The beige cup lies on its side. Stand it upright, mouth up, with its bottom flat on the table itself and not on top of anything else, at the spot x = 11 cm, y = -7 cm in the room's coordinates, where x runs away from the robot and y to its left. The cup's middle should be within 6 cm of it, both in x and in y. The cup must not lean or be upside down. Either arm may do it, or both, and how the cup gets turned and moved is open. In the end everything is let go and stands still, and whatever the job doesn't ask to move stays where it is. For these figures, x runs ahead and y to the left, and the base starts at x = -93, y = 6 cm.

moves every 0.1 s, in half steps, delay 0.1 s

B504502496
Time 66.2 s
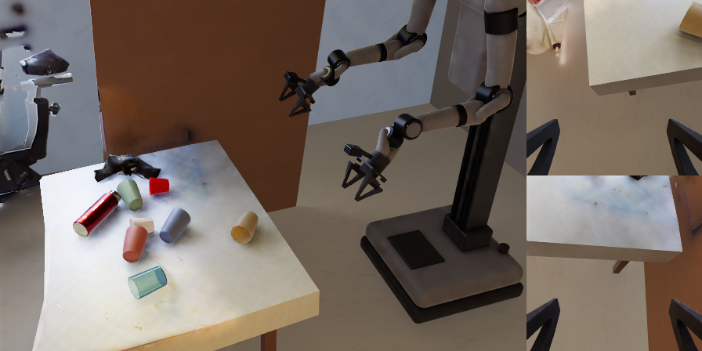C535 R518757729427567487465479591089e631702757 L561758600435569468472518594089e668702644

B509505491
B513507487
B516509486
B517509485
B517509485
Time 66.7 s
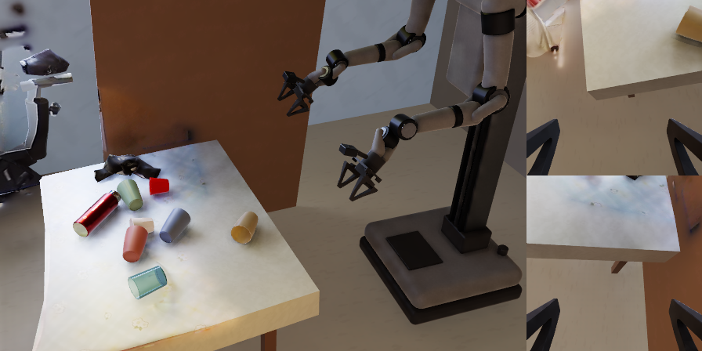C535 R516757730427567489467479592089e630702756 L557758600434569469474518595089e665702642

B517510485
B517510485
B517510485
B517510485
B517510485
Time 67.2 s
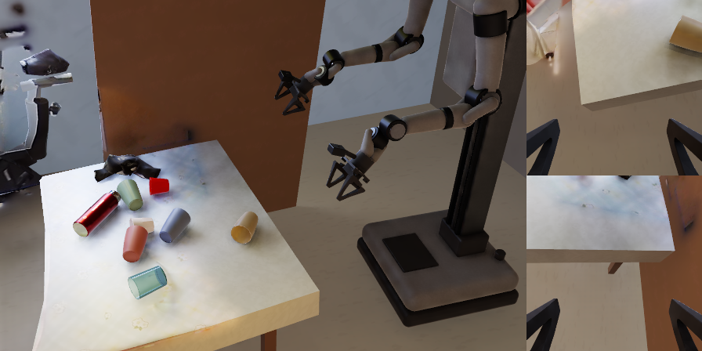C535 R513757732427567492470479593089e627702754 L548758600433569472478518596089e658702638

B517510484
B517510484
B517510485
B517509485
B517509485
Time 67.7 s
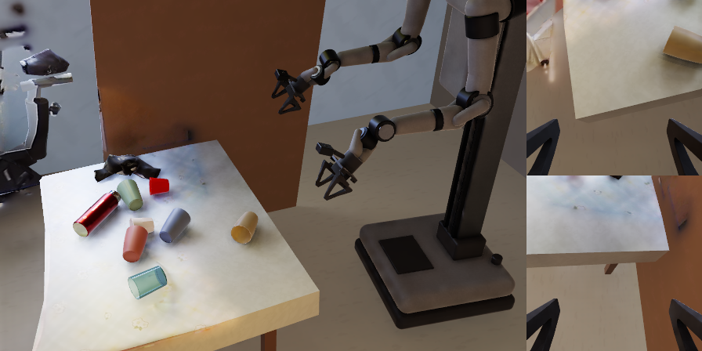C535 R510757735426567495474479594089e625702751 L540758601432569474482518597089e651702635

B517509485
B517510485
B517510485
B517510485
B517510485
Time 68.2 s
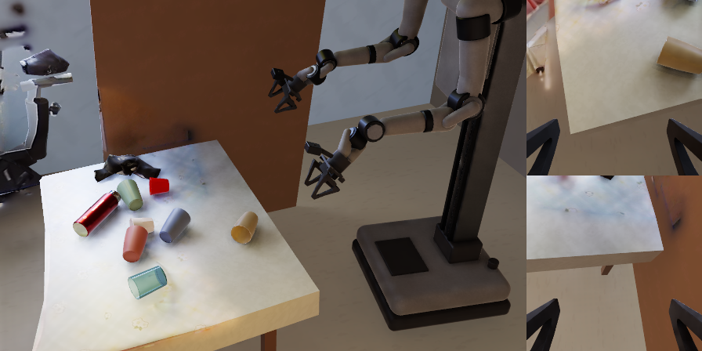C535 R507757737426567497478479595089e623702749 L532758602431569477485518597089e644702632

B517510485
B517510485
B517510485
B517510485
B516510484
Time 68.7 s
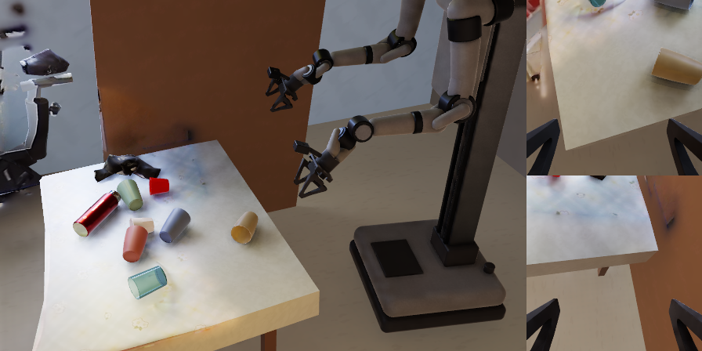C535 R503757739426567501482479596089e620702747 L523758604430569480490518598089e636702629

B516510484
B516510485
B517510485
B517510485
B517510485
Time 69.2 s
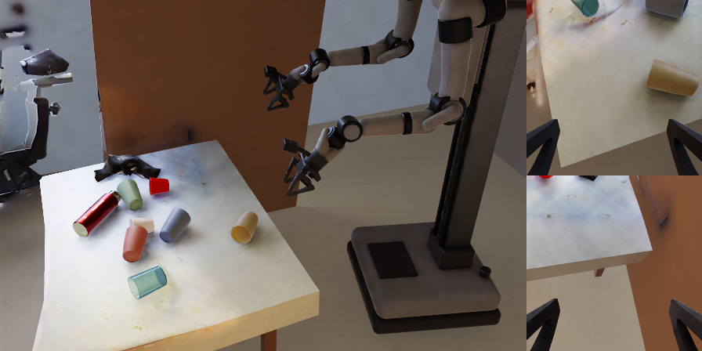C535 R501757742426567503485479597089e617702745 L515758606429569482493518598089e630702626

B517510485
B517509485
B517509485
B517510485
B517510485
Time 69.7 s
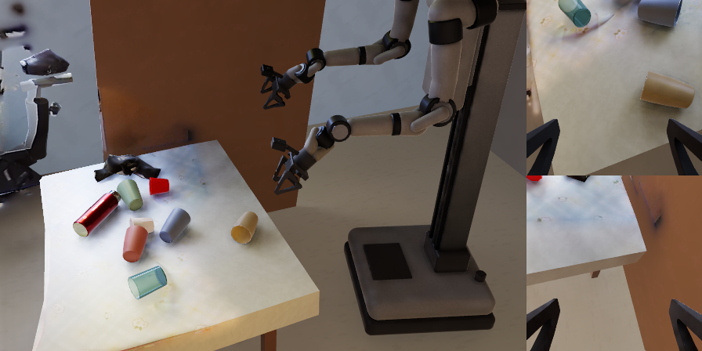C535 R498757745426567506489479597089e615702743 L507758608429569485497518598089e622702624

B517510485
B517510485
B517510485
B516510485
B516510485
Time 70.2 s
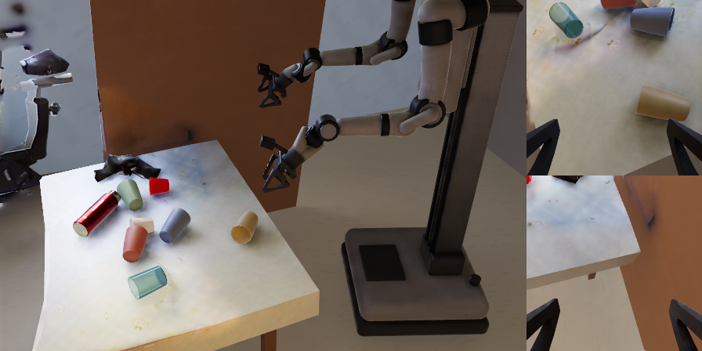C535 R495757747427567509493479598089e612702741 L499758611428569488501518598089e614702622

B516510485
B517510485
B517510484
B517510484
B517510485
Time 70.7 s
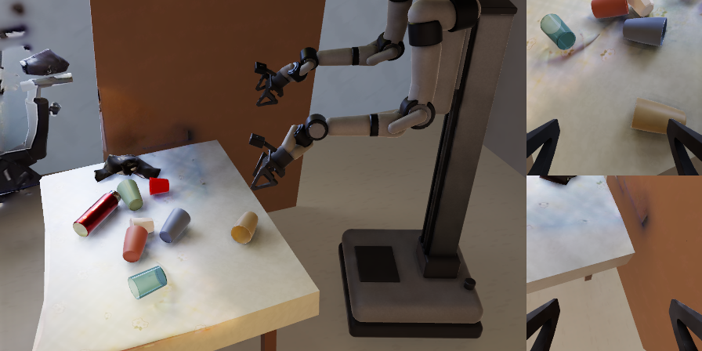C535 R492757750427567512497479598089e608702739 L490758614428569491505518598089e606702620

B517510485
B516510485
B516510485
B516509485
B517509485
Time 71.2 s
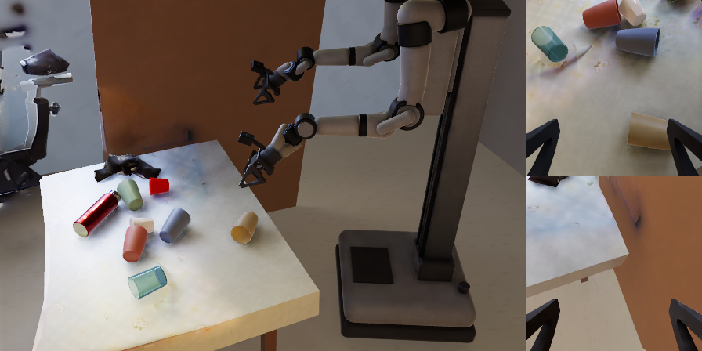C535 R490757754428567515501479598089e605702738 L482758617427569494509518598089e598702619

B517510485
B517510485
B517510485
B516510485
B516510485
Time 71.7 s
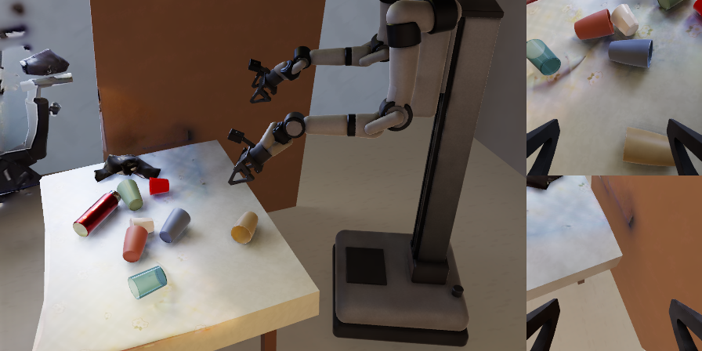C535 R488757757428567518505479598089e602702736 L474758621427569497513518597089e590702618

B516510485
B517510484
B517510484
B517510485
B517510485
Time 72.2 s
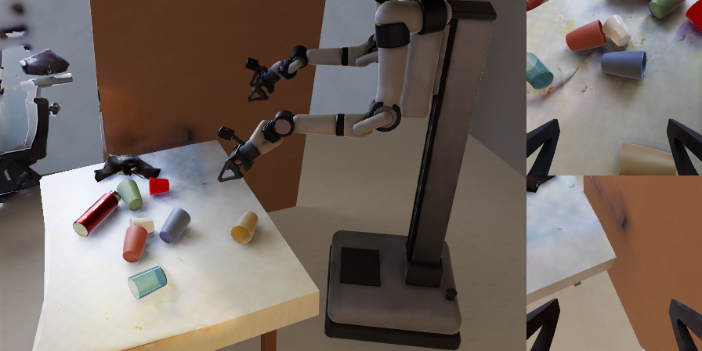C535 R485757760429567521509479597089e599702735 L467758625427569500517518597089e582702617

B516510485
B516510485
B516510485
B516510485
B517510485
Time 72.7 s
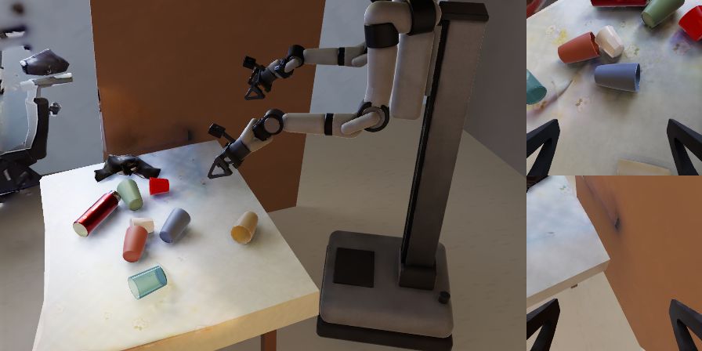C535 R483757763430567524513479597089e596702734 L459758629427569503521518596089e575702617

B517510485
B517510485
B517509485
B516509485
B516509485
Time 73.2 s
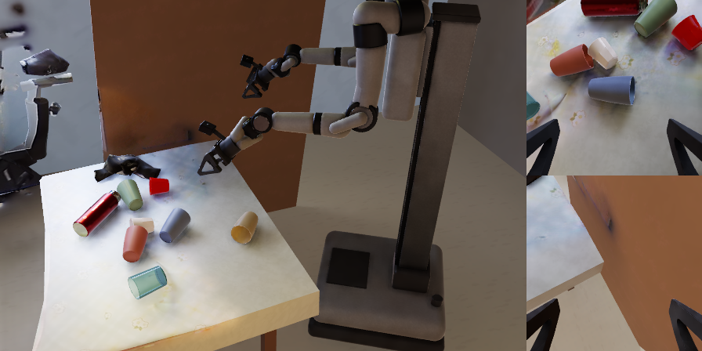C535 R481757767431567526517479596089e593702733 L452758633427569506525518595089e567702616

B516509485
B517509485
B517509484
B518509484
B518508485
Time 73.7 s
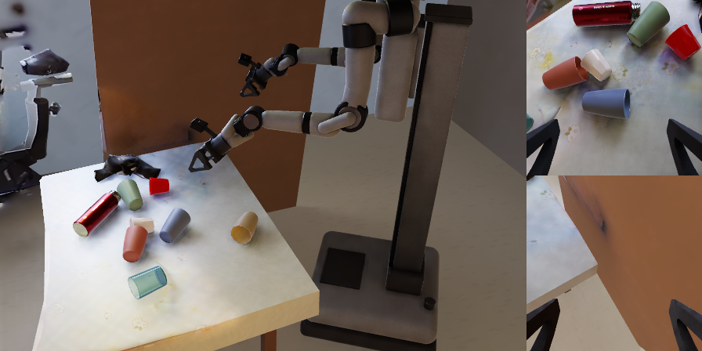C535 R480757770432567529520479596089e590702732 L445758638428569509528518594089e559702616

B518508485
B518508485
B517508485
B517508485
B517508485
